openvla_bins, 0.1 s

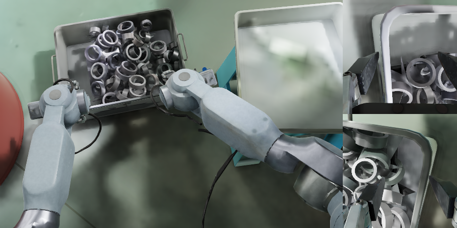R -6 -80 1211, -14 -8 99, 34 93 12, 59. L -276 -38 1187, -8 -6 99, -19 -98 -8, 75. Camera 1195, 0 -36 -93

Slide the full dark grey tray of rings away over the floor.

131 145 135 119 129 127 132 129 139 132 122 128 128 180
